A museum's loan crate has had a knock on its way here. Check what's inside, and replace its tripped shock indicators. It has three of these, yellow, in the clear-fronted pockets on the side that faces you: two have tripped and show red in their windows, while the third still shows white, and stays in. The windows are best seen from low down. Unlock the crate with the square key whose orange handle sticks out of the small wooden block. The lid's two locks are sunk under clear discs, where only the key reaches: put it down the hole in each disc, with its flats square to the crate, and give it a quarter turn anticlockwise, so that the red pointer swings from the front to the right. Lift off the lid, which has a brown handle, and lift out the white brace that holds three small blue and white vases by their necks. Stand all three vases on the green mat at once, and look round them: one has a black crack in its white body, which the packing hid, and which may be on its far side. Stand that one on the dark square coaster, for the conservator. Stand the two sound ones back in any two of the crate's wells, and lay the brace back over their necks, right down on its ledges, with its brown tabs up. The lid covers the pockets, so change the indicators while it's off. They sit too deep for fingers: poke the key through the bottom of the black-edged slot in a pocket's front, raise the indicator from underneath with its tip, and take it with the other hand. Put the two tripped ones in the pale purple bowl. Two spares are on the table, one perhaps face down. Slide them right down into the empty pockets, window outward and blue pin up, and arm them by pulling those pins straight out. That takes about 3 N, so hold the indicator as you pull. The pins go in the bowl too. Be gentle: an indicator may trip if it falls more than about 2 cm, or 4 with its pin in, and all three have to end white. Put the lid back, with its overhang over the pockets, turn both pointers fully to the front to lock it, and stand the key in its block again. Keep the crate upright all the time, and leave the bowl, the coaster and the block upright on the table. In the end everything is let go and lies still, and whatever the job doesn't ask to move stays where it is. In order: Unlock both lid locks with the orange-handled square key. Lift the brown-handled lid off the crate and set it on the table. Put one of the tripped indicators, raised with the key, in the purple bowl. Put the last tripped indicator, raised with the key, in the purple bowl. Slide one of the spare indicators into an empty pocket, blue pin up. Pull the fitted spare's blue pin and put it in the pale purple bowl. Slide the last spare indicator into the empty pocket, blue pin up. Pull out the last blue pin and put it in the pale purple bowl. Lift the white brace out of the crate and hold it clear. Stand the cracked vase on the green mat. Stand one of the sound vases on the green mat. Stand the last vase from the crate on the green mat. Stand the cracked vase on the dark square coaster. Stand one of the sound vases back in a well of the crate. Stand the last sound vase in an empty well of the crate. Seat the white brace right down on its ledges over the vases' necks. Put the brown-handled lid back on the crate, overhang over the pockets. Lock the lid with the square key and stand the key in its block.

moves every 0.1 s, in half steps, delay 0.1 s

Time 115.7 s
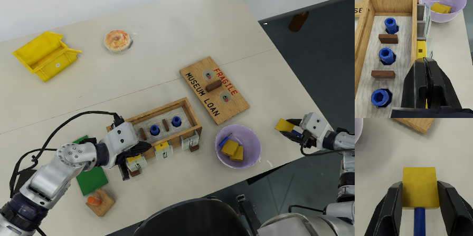C565 R577663322442564550545475586035e584622255 L481641294575558532539500408000e428603236

R505506517518452434490
R506506517518452434490
R506506517518452434490
R508510514519450437490
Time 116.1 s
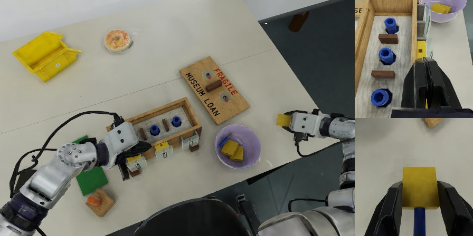C565 R578662326455577545511454588035e584619260 L481641294575558532539500408000e428603236

R507510511518448439490
R506510507519444443490
R506512500516442444490
R507514494515438448490
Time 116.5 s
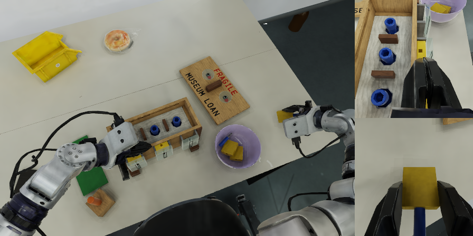C565 R578661329471585545460447574035e583614265 L481641294575558532539500408000e428603236

R507516492514436450490
R507516492512436449490
R510516491513436447490
R507512494515434448490
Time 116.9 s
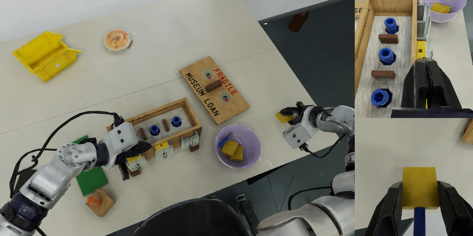C565 R578662329478587544425456550035e583610266 L481641294575558532539500408000e428603236

R508512496517436449490
R508510501517436449490
R508506503519436449490
R509510505518444456490
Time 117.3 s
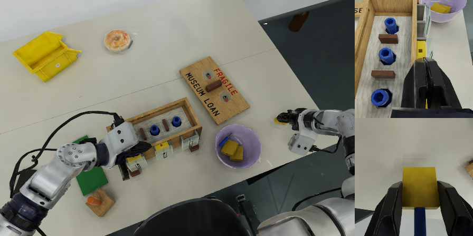C565 R577664327485588545403478512035e584606265 L481641294575558532539500408000e428603236

R506516507516450461490
R505520510514466473490
R508524507509478480490
R509524505506490489490
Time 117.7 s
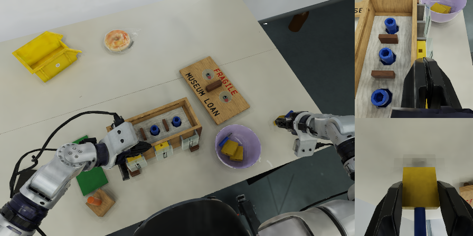C565 R577667326489587549401497484035e585605263 L481641294575558532539500408000e428603236

R508524503502496494490
R506514507
R509508505
R510506502e498492506
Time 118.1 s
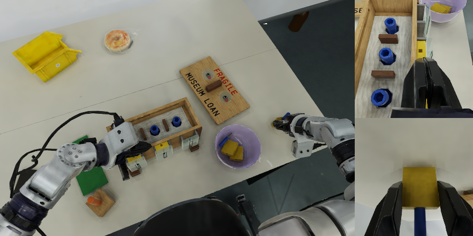C565 R577671327489586550402499480035e585607264 L481641294575558532539500408000e428603236

R508506501e498490506
R507506498
R506506500
R505506498499502497519
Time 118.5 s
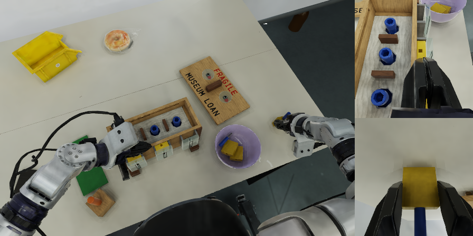C565 R577671327490586551402501480035e584606264 L481641294575558532539500408000e428603236

R505506498499500497519
R503504497498500499516
R501498503
R500494506
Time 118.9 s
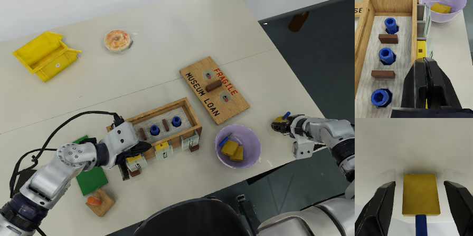C565 R578672326491587549402501480053e584606264 L481641294575558532539500408000e428603236

R500494506
R501496504
hold
hold
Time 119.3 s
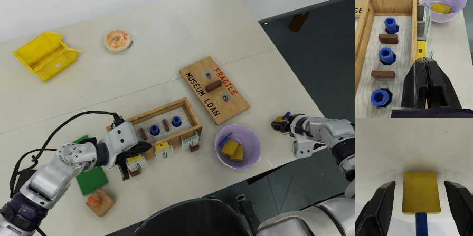C565 R578672327491586550402501480053e584606264 L481641294575558532539500408000e428603236

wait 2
R501492498
R501486496
R499468491
R495452490
R494434487
